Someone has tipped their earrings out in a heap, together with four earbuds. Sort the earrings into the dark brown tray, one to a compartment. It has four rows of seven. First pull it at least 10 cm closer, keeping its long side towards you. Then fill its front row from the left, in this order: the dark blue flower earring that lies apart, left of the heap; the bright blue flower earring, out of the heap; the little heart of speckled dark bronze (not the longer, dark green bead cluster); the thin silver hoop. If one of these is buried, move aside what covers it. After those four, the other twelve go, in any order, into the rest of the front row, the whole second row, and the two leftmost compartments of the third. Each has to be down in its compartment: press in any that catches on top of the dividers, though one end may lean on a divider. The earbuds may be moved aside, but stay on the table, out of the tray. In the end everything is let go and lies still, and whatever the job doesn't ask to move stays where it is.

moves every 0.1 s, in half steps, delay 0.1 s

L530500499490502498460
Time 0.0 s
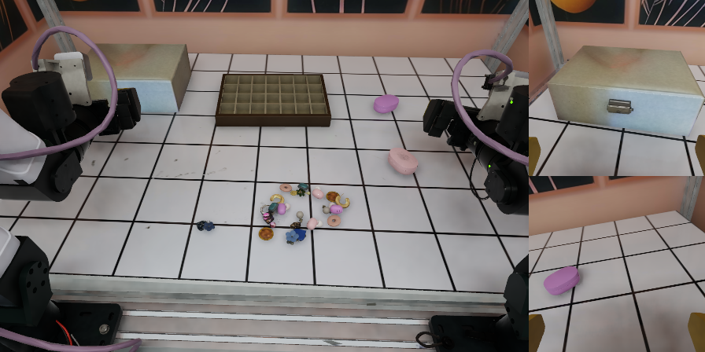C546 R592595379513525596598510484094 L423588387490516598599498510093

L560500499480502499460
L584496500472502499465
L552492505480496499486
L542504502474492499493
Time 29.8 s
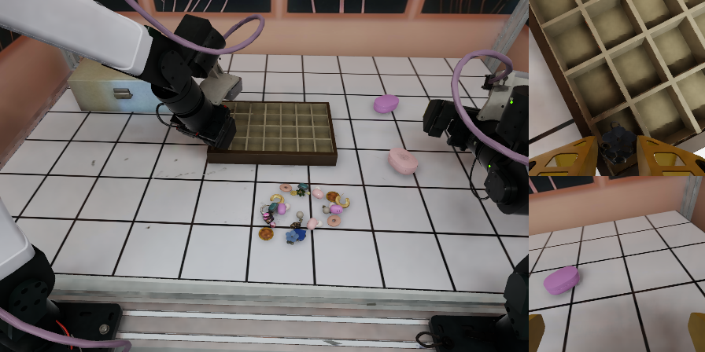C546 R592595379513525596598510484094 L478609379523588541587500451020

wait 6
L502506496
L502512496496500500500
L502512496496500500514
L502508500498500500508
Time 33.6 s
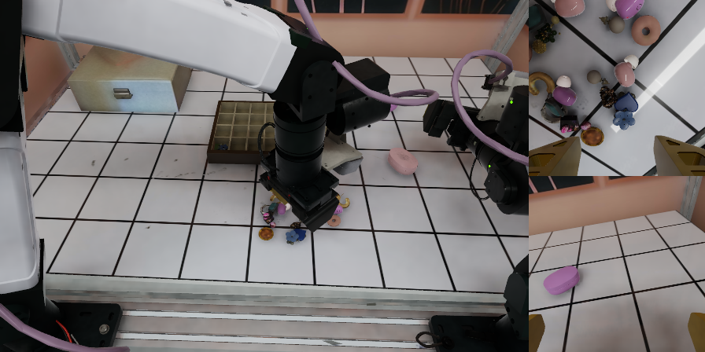C546 R592595379513525596598510484094 L512605329506600504561500421041

L489510479487500511500
L487514483488498511500
L485508487488498509500
L485506487490498508500
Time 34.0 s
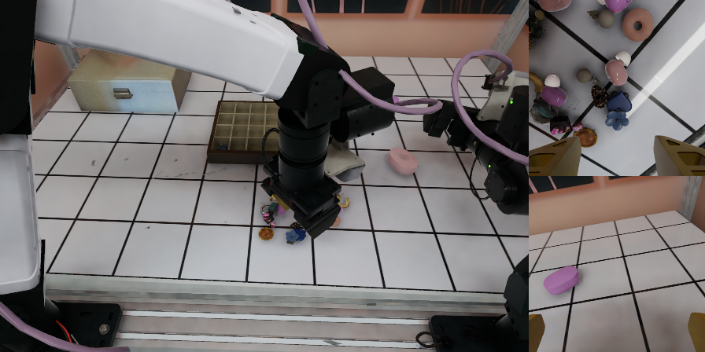C546 R592595379513525596598510484094 L512606328504600503560500420041

L487506487490498508500
L485506487490498508500
L485506487490498508500
L487504487490498508500
L487504489490498508500
L488500491492498506500
L492496494
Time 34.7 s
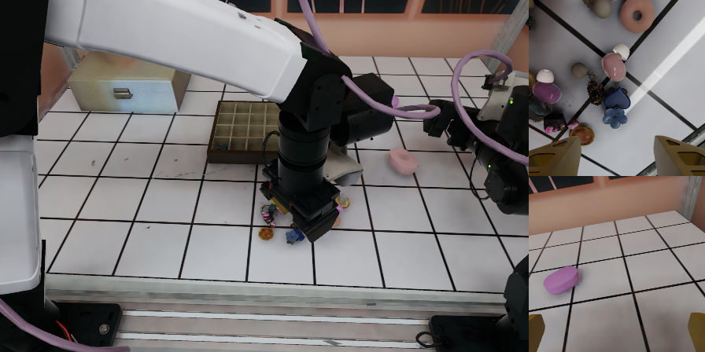C546 R592595379513525596598510484094 L511608327502600500560499420041

L498492498
L500494502
L502494504
L500496502
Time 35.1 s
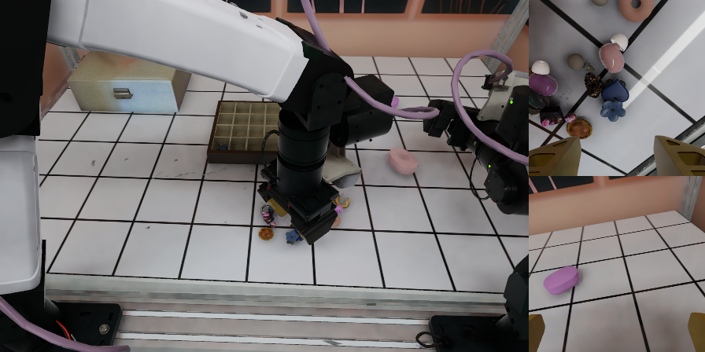C546 R592595379513525596598510484094 L510608326500600498561498420041

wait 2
L500518508502490500495
L501538512502482500495
L500550510502484500495
L500560510502490500500
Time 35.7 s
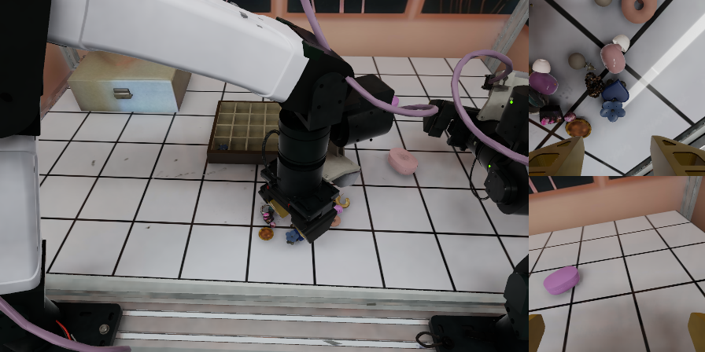C546 R592595379513525596598510484094 L510608326501600498563498423037

L500552510502494500500
L502536510504496498500
L505524512504496496500
L502522510
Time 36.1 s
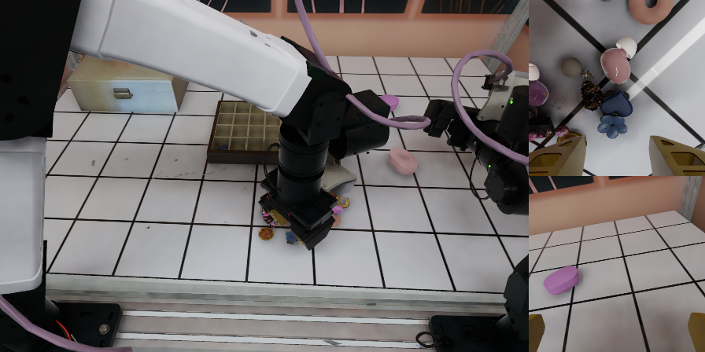C546 R592595379513525596598510484094 L510613326500600498566498425035

L500528510
L498534508
L498536508
L500534506
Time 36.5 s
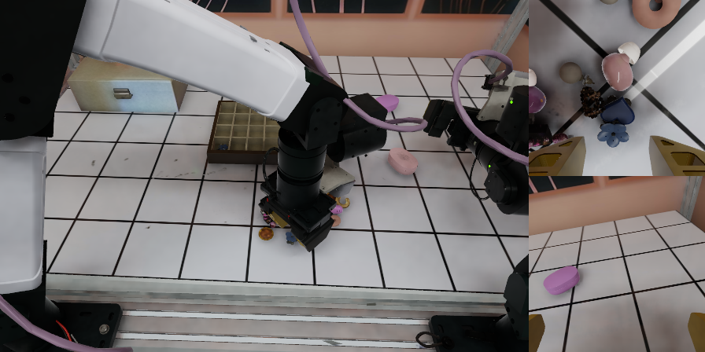C546 R592595379513525596598510484094 L510615326501600498566498425035

L502530506
L500528506
L500522506
L498520506
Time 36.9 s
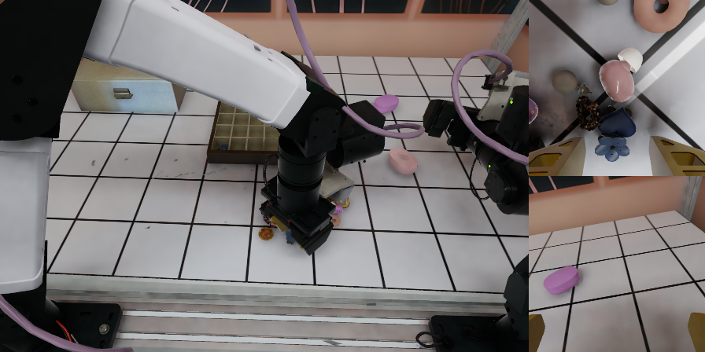C546 R592595379513525596598510484094 L511617326501600498566498425035

L498518506502500500495
L498518504502500502495
L496516504502500502495
L496516504502500502495
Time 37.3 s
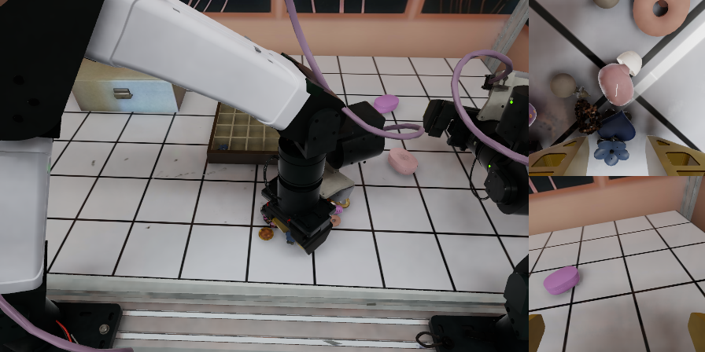C546 R592595379513525596598510484094 L511618326501600498566498425030

L498512504502500500495
L498508504502500500495
L500504504502500500495
L498502502500500500495
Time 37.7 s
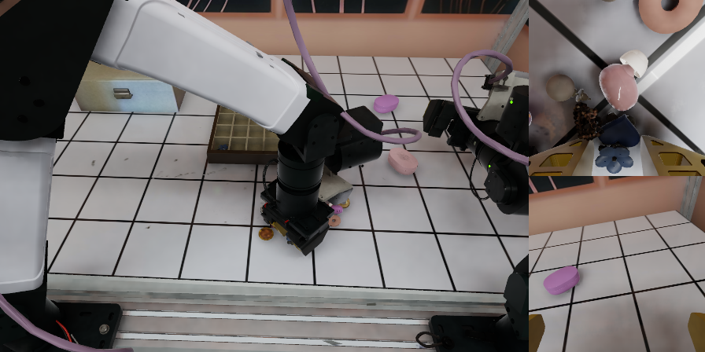C546 R592595379513525596598510484094 L510619326501600498566498425024

L498502502500500500495
L500504502500500500495
L498484502500500500509
L498466502
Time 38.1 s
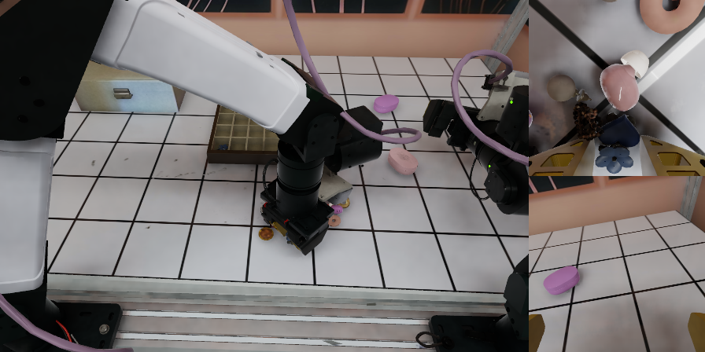C546 R592595379513525596598510484094 L510619326501600498566498425024

L500428502
L500390502
L502394502
L496414498
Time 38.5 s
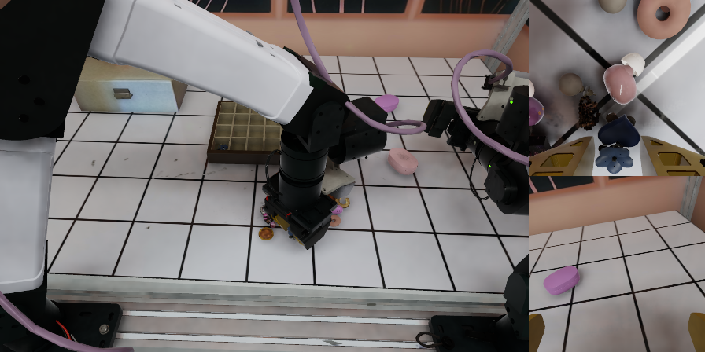C546 R592595379513525596598510484094 L511614327501600498567498426024

L486440493
L486456493
L490458494
L496460498
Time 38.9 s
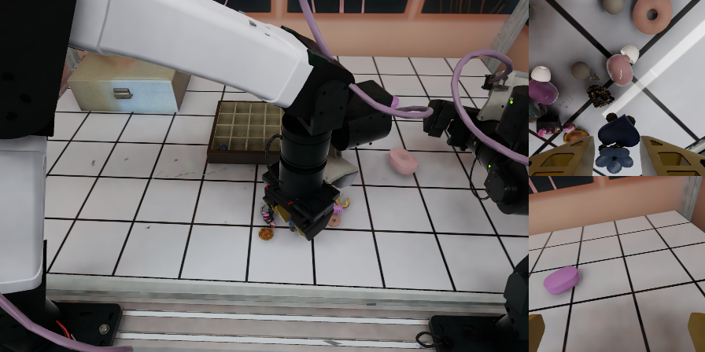C546 R592595379513525596598510484094 L511610327500600498567498426024

L500468500
L500484500
hold
L498506498
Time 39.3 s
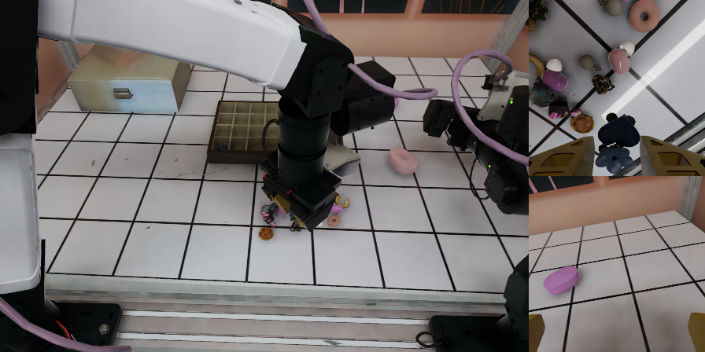C546 R592595379513525596598510484094 L511604327502600499567498425024

L500506498
L500506500
L500506500
L500506500
L500506500
L500506500
L500506500
L500506500
L487504527508494498500
L475504553514488493500
L464500580519484489500
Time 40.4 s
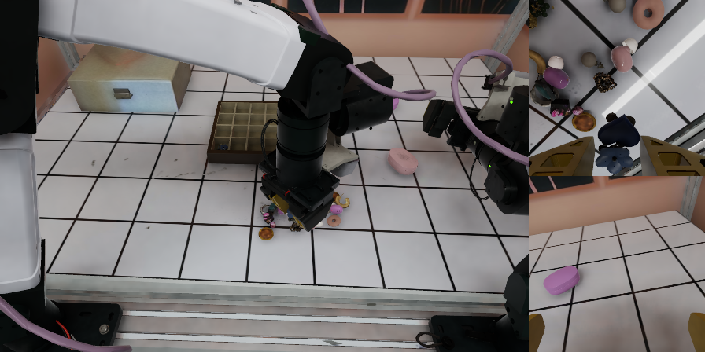C546 R592595379513525596598510484094 L509605328501600499568498426024

L477490571519488485500
L488482575523490481500
L490484577525490481500
L480488587527488481500
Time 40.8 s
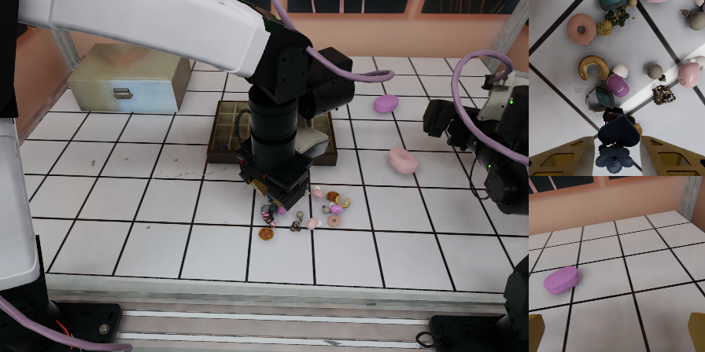C546 R592595379513525596598510484094 L502606338503600504574500433024

L486488573523490485500
L486486577525490483500
L488484581527490481500
L480484589529488481500
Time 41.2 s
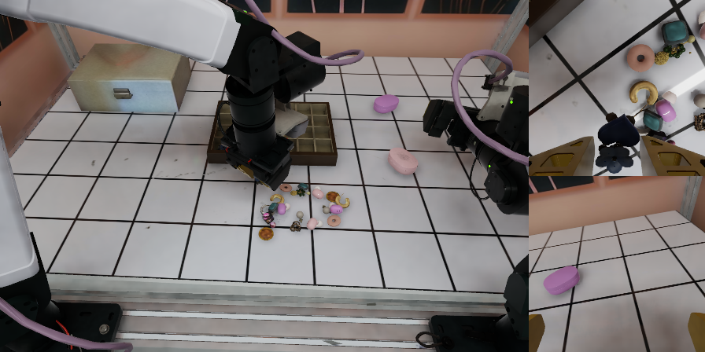C546 R592595379513525596598510484094 L497606349509599513580501440024

L486482577527490483500
L488480579529490483500
L488480583529490483500
L484480591531488480500
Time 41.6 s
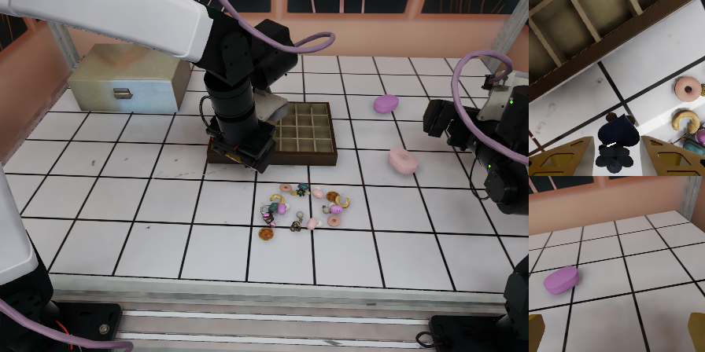C546 R592595379513525596598510484094 L492606358512597520584501446024

L486480583527490483500
L491486570527490485500
L501490562527492485500
L501494558527492485500
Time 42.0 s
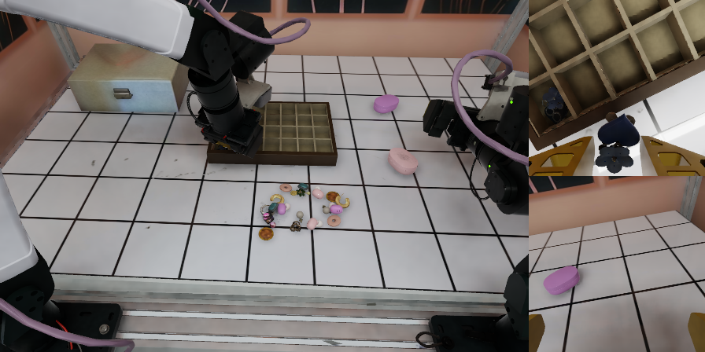C546 R592595379513525596598510484094 L488607368515595528588500452024

L499494556525492485500
L503490552525494487500
L506488548523494489500
L508488544521496489500
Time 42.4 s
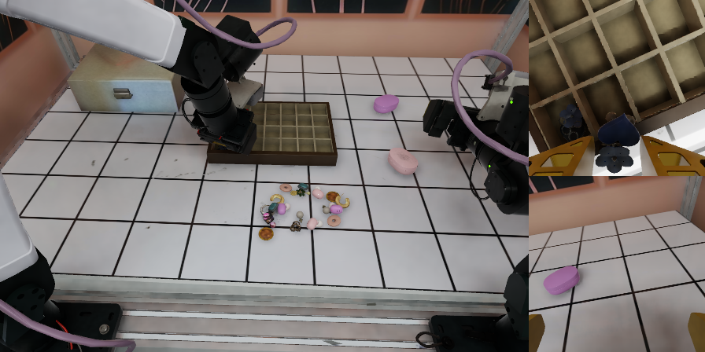C546 R592595379513525596598510484094 L486609373517593534590500456024

L508488538520496491500
L505496530516498493500
L507500524514498493500
L507506522514500495500
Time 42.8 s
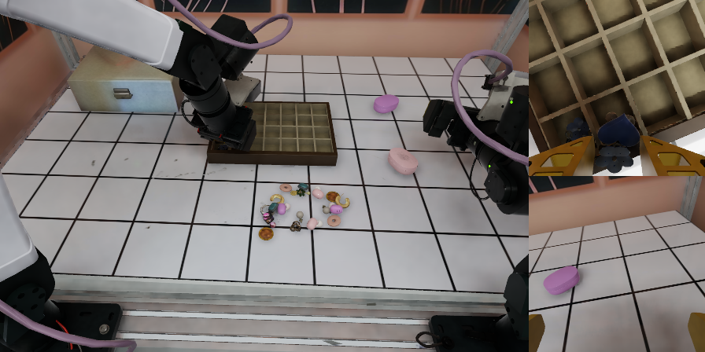C546 R592595379513525596598510484094 L486609375519591537590499457024

L507504522512500495500
L509500522512500495500
L509498522512500495500
L507498520510500498500
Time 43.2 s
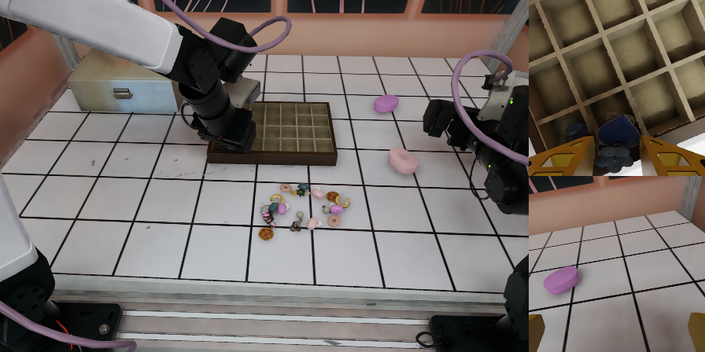C546 R592595379513525596598510484094 L486610375519590538590499457024

L507500518510500498500
L507500518510500498500
L505500516508500498500
L505502512
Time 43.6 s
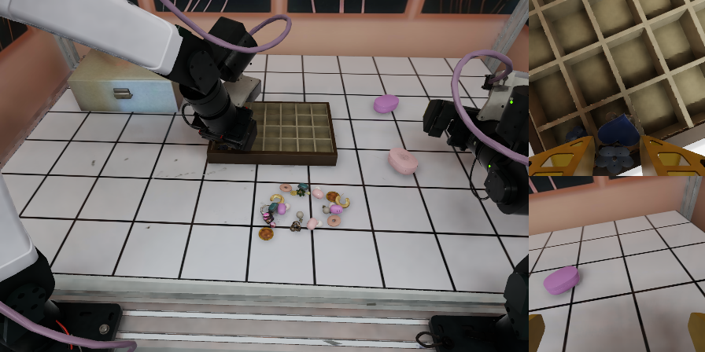C546 R592595379513525596598510484094 L486609377520589540590499457024

L502502508
L500504504
L498504500
L498504498
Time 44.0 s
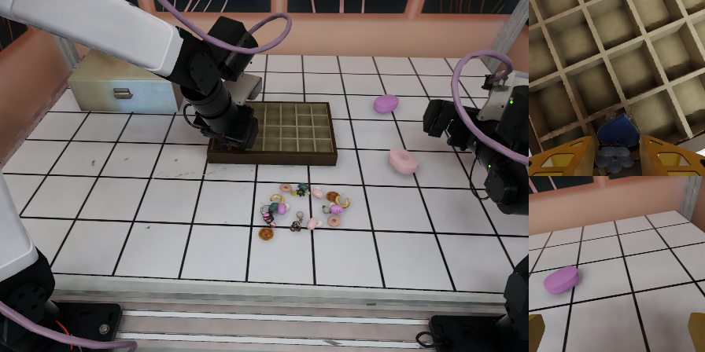C546 R592595379513525596598510484094 L487609378521588543590499457024

L498504498
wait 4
L500504498
L500508498
L500508498498500500514
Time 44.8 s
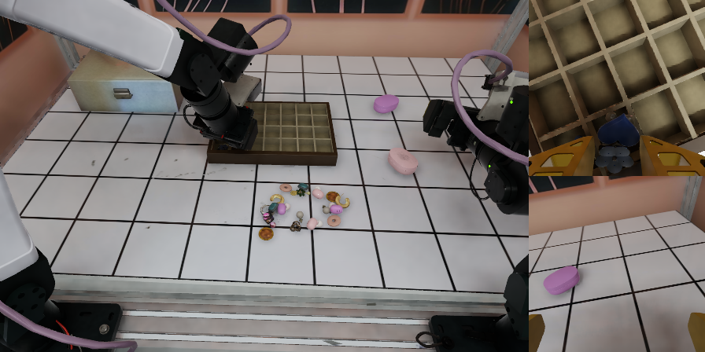C546 R592595379513525596598510484094 L487610378520588542590499457024

L502504500500500500511
L502500502500500498506
L504496502
L502468500
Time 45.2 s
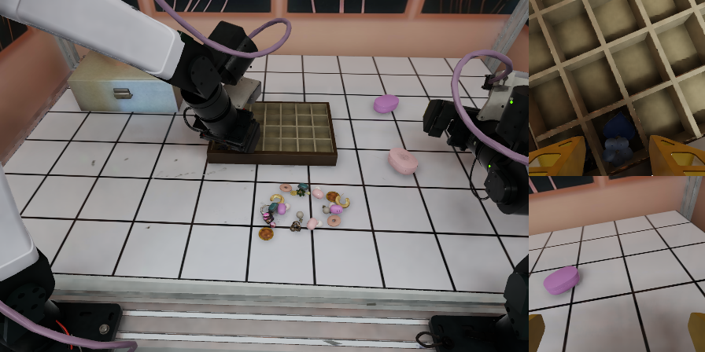C546 R592595379513525596598510484094 L486611378520589542590500457036

L502438500
L519432475494512504500
L536426450490522508500
L535434444488524509500
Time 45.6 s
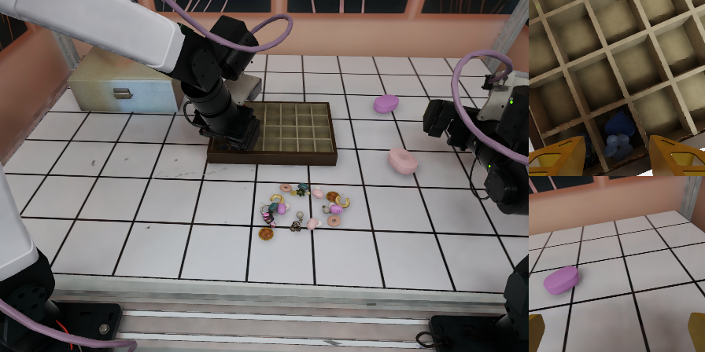C546 R592595379513525596598510484094 L487608377519590540590500456036

L540452424485530513500
L538466414481532515500
L534470418483528513500
L538474412481530513500
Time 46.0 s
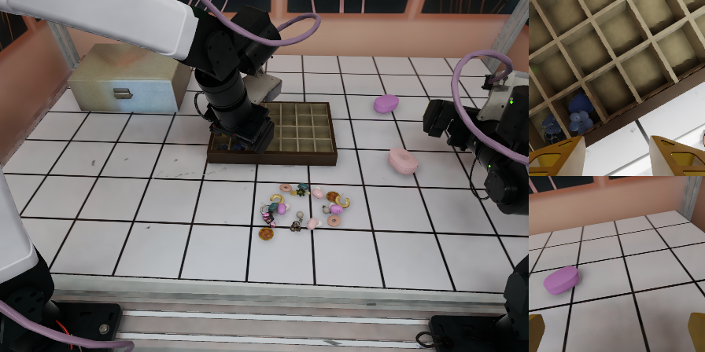C546 R592595379513525596598510484094 L493604369518593533583503445036

L538478410479532515500
L536480418479528515500
L538486412477530517500
L533494404473532519500
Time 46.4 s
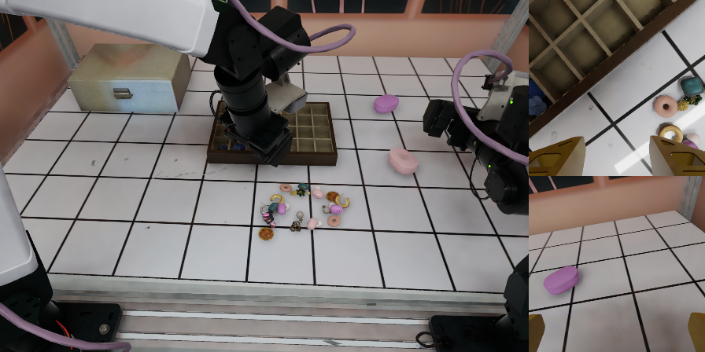C546 R592595379513525596598510484094 L500602359516595526574505433036

L528496409475528519500
L527494405473530519500
L526492409473530519500
L524492411475528519500
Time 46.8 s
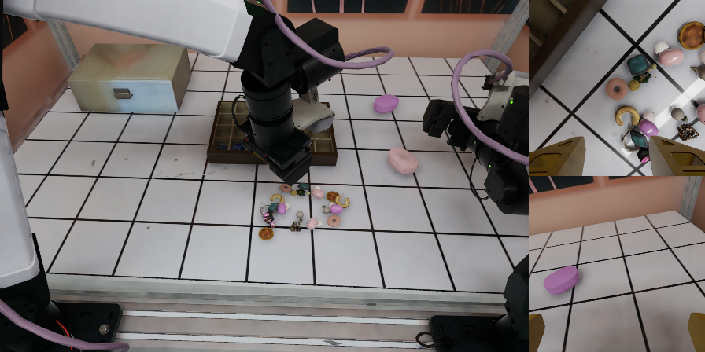C546 R592595379513525596598510484094 L507602349512598516563505423036

L518500417475526519500
L509506428477524519500
L503508440479520517500
L499506446481516515500
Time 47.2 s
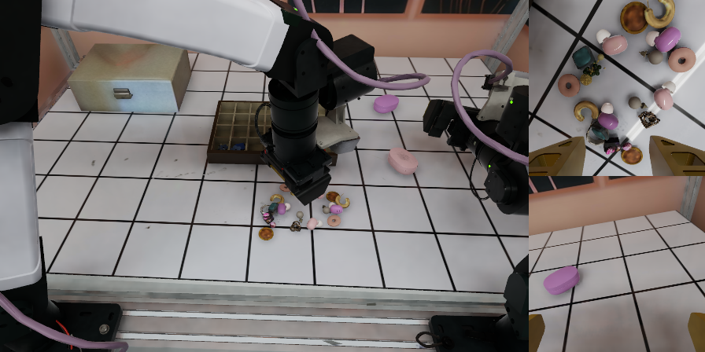C546 R592595379513525596598510484094 L511604340507599509553503415036

L500500452483514513500
L500496454483514511500
L498494460485512511500
L494498464486508509500
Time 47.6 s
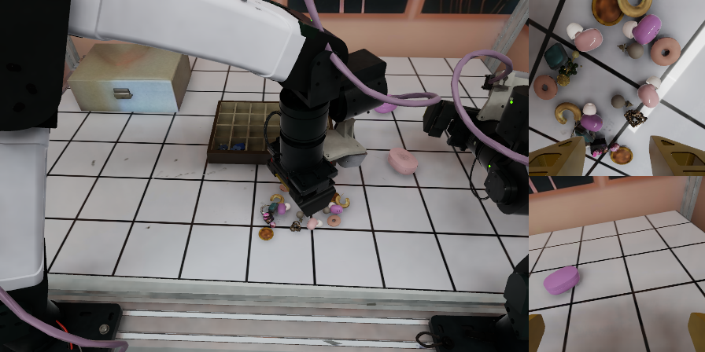C546 R592595379513525596598510484094 L513606337504600505548502412036

L492502468488506509500
L491506470488504507500
L491506470488504507500
L491504470488504507500
L491504470488504507500
L491504470488504507500
L491504470488504507500
L491504470488504507500
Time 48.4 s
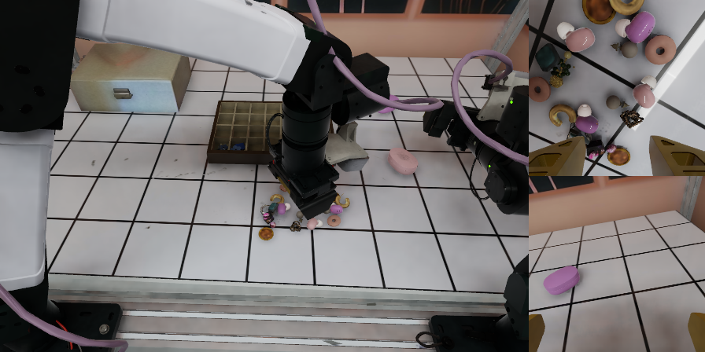C546 R592595379513525596598510484094 L513607336503600504547502412036

L491502474490504506500
L489500481492502506500
L489498488494500506500
L492498494
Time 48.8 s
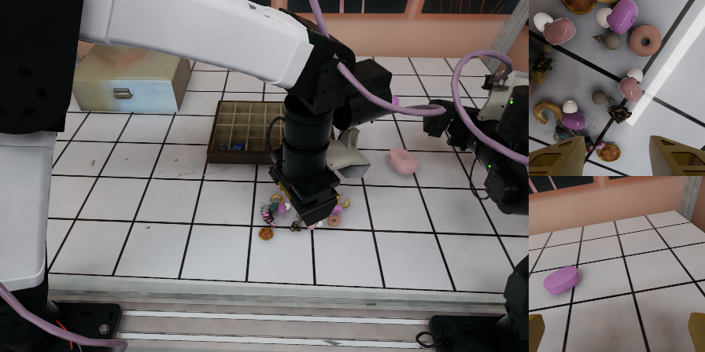C546 R592595379513525596598510484094 L513608333502600500545499411036

L496498498
L502496502
L504494504
L506494504
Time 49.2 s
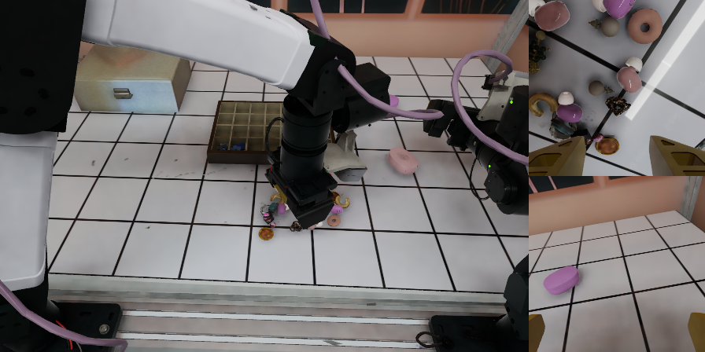C546 R592595379513525596598510484094 L511608332499600498545498411036

L506494504
L506496504
L504498504
hold
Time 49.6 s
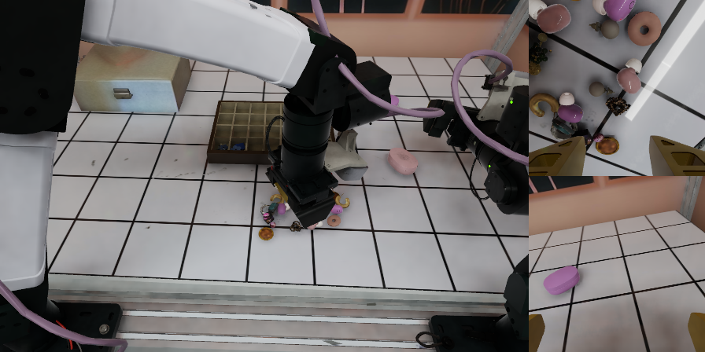C546 R592595379513525596598510484094 L512607332500600498545498411036

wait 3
L502522502502488500495
L504542504502476500495
L504552504502478498500
L502558504504484498500
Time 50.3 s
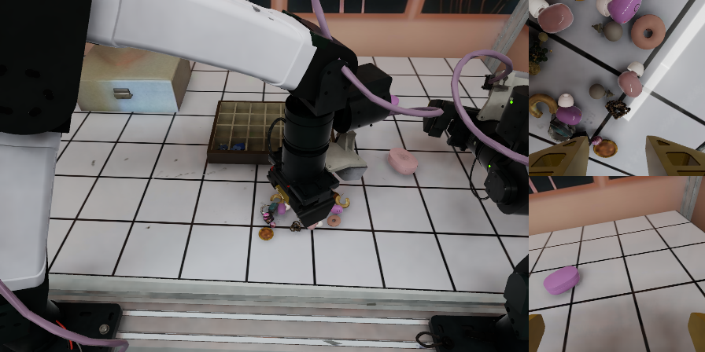C546 R592595379513525596598510484094 L512609333500600498550498413031

L502542502504492498500
L506526504504496496500
L506516506504498496500
L502514504
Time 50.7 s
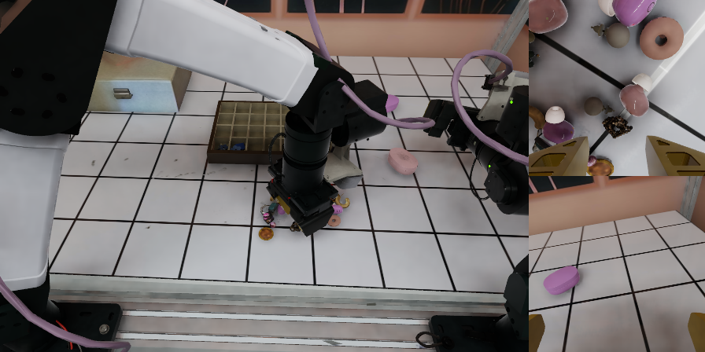C546 R592595379513525596598510484094 L512614333500600498553498415031

L500520502
L500528502
L498530502
L500530502
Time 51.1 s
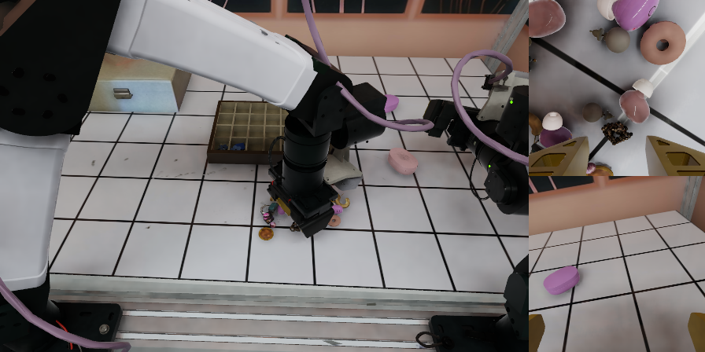C546 R592595379513525596598510484094 L512615333500600498553498415031

L500526502
L500522502
L500516502
L498514502
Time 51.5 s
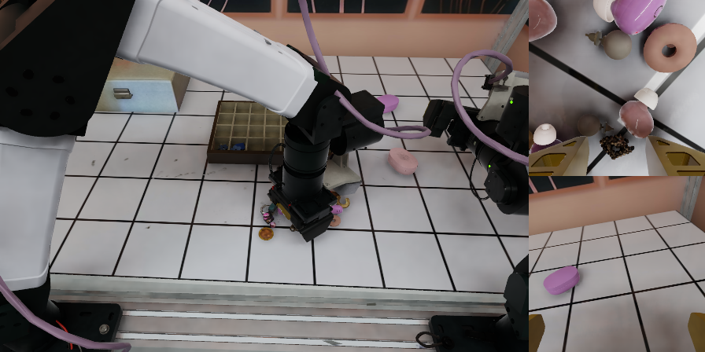C546 R592595379513525596598510484094 L512618333501600498553498415031

L498512500502498500495
L498512500502498500495
L496512500502498500495
L496512500502498500495
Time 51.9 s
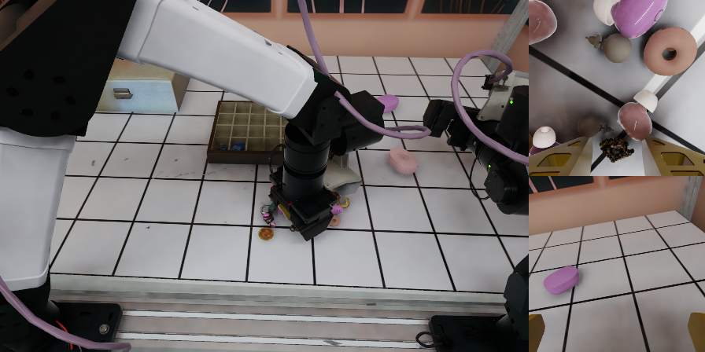C546 R592595379513525596598510484094 L513618333501600499554498416026

L498508500500500500495
L500504500500500500495
L498504498500500502495
L498504498500500502495
